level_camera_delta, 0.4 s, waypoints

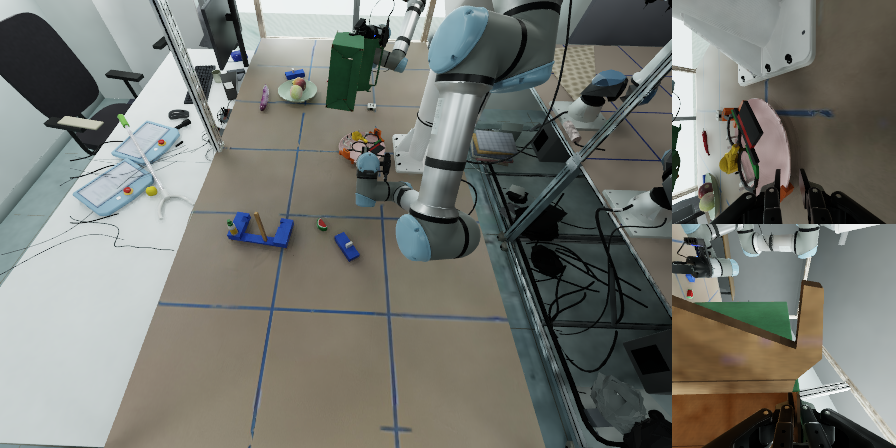R 75 596 1420, -57 -28 -77, 12 -96 26, 4. L 132 931 974, 5 69 73, -4 73 -68, 26. Camera 996, 1 83 57, 100 -1 0

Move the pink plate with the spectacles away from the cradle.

R470497484520501486496 L500500500500500500501
